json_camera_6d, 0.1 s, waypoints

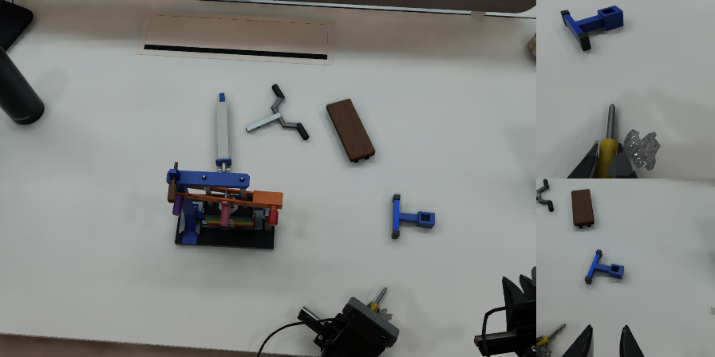R 292 126 554, -10 -49 86, 99 -11 5, 19. L 159 208 733, 56 -51 65, 79 55 -25, 11. Camera 765, 0 -42 -91
{"right": {"position": [0.292, 0.126, 0.554], "rotation": [-0.068, -0.862, -0.502, 0.993, -0.109, 0.053], "gripper": 0.019}, "left": {"position": [0.159, 0.208, 0.733], "rotation": [0.230, -0.658, -0.717, 0.794, 0.554, -0.253], "gripper": 0.011}}

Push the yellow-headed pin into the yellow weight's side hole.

{"right": {"position": [0.292, 0.126, 0.555], "rotation": [-0.067, -0.864, -0.500, 0.993, -0.104, 0.047], "gripper": 0.019}, "left": {"position": [0.132, 0.183, 0.710], "rotation": [0.191, -0.670, -0.718, 0.844, 0.485, -0.227], "gripper": 0.000}}
